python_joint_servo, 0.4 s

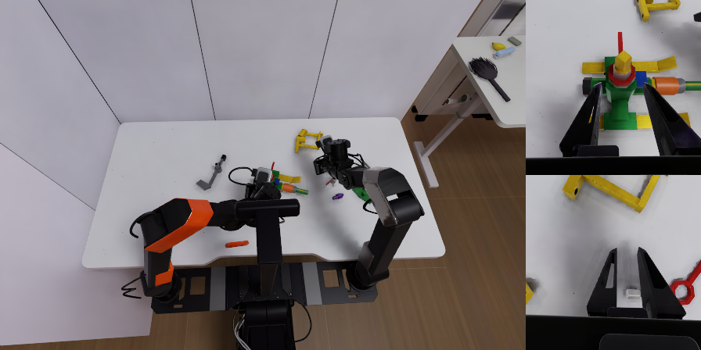R joints 15 103 -47 -14 -5 -4, 405 -236 43, 71 11 -69, 25 -96 10, 21. L joints -67 108 -60 -13 42 -25, 285 -21 102, 82 -27 -51, -31 -95 1, 43. Camera -144 24 921, 49 -3 -87, -5 -100 1
right.servo_j([0.258, 1.794, -0.826, -0.248, -0.080, -0.063])
right.gripper.move(0.021)
left.servo_j([-1.166, 1.889, -1.039, -0.229, 0.729, -0.444])
left.gripper.move(0.043)

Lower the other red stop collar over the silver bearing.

right.servo_j([0.238, 1.836, -0.631, -0.556, -0.409, 0.230])
right.gripper.move(0.020)
left.servo_j([-1.168, 1.888, -1.039, -0.226, 0.732, -0.445])
left.gripper.move(0.044)
